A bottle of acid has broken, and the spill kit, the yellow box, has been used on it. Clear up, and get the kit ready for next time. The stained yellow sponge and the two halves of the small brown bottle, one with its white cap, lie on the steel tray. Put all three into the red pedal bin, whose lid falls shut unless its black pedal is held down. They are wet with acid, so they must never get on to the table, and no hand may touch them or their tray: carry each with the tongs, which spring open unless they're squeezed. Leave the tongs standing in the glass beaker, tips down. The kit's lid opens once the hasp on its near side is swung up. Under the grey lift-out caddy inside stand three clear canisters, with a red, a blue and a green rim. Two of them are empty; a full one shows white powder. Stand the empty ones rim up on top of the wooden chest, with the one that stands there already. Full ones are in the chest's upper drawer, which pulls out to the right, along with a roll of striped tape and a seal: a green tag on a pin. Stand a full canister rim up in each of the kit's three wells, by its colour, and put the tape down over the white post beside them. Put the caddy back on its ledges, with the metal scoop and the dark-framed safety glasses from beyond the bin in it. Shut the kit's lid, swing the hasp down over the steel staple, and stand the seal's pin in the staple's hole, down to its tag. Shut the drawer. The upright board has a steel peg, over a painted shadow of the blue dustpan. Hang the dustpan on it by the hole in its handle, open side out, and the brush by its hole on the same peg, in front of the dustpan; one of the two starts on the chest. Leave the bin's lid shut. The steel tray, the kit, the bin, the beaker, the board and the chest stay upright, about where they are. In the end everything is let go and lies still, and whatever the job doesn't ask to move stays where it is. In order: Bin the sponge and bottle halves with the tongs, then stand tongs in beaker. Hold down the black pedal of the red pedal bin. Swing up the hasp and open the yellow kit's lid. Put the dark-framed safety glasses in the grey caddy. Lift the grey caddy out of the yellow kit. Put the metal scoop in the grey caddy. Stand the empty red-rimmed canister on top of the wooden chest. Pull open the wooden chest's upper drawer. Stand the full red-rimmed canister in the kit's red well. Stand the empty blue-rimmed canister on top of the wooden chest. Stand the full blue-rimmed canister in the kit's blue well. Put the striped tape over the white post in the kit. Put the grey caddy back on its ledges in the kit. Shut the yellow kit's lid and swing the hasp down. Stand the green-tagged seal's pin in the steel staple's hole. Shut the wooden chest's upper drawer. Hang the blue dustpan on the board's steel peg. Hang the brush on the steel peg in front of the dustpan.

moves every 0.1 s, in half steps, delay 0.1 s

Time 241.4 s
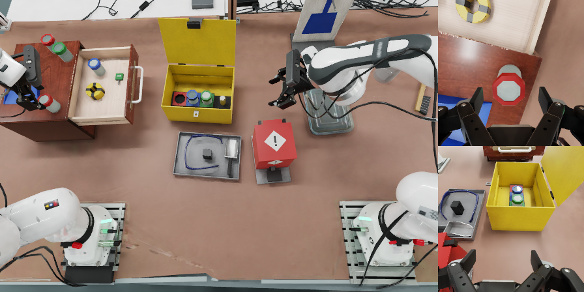C571 R535720376430571505508501600089e647605311 L343693360499600502528502404075e378589250

L497530508
L497526508
L496524506
L498522505
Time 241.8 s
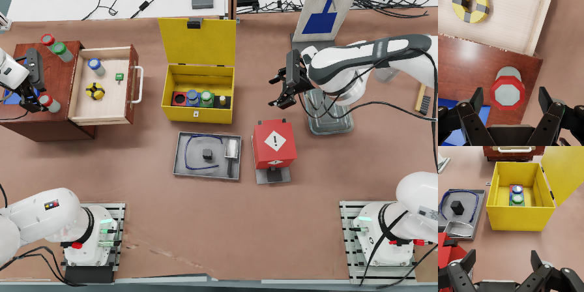C571 R535720376430571505508501600089e647605311 L344696360499600502527502404075e378589250

L496520506
L497516508
L496514509
L496512511
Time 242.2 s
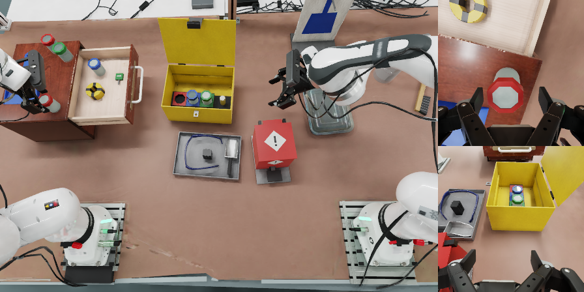C571 R535720376430571505508501600089e647605311 L344697359499600501527502404075e378589251

L496510511
L496510511
L496510509
L496506509
L497500508499498498460
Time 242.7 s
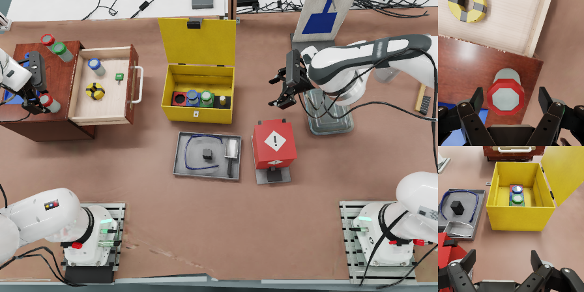C571 R535720376430571505508501600089e647605311 L343699360500600501528501404075e377589252

L499496507499500498460
L501494506500500500460
L501494502500500500460
L502496499500500500460
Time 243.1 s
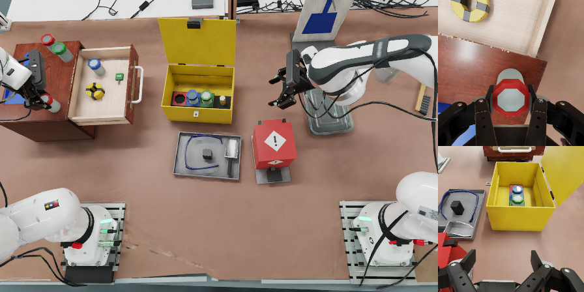C571 R535720376430571505508501600089e647605311 L343699361500600501528500404046e376589253

L501496497500500500460
L501496497500500500460
L501496497
L501496497
L501496497
L500498496
L502498495
L502498495
L500498496
L501498497
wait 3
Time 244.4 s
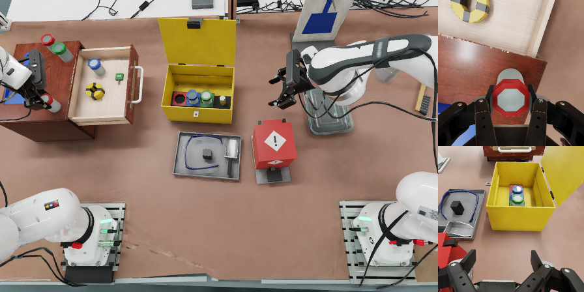C571 R535720376430571505508501600089e647605311 L343698361500600500528500404046e376589253

hold
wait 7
L502474499
L504446498
L522424504500502500490
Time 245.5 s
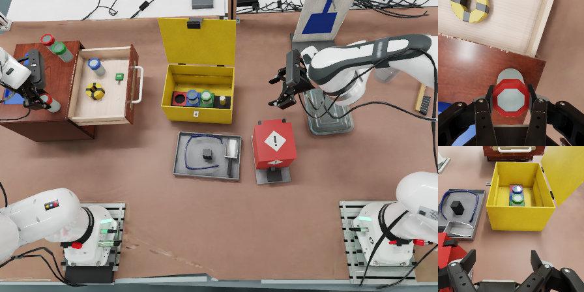C571 R535720376430571505508501600089e647605311 L343697360500600500528500404046e377589252

L541412511500506500490
L569434517502510499490
L590460522502512499490
L600486526501512497490
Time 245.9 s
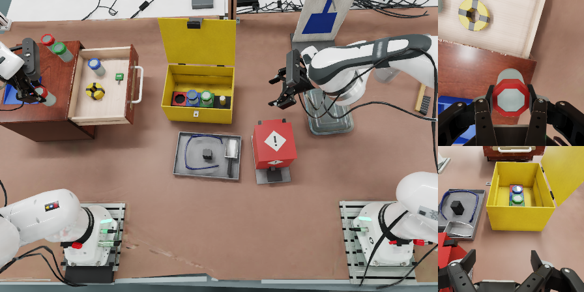C571 R535720376430571505508501600089e647605311 L350685361499600500524501403046e378590248

L577500519500508496490
L575504520500508496490
L579504523499510494490
L594502526499512494490
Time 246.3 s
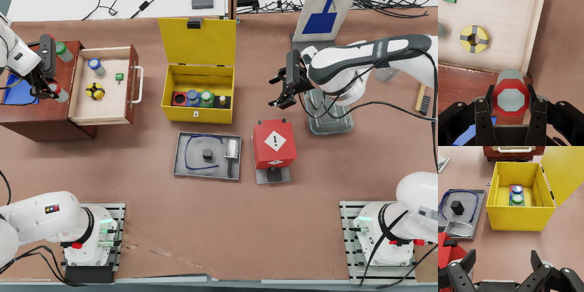C571 R535720376430571505508501600089e647605311 L360684363498600501519501402046e379590247

L582502526499510494490
L586504528499510494490
L589506529497510495490
L599508533497512495490
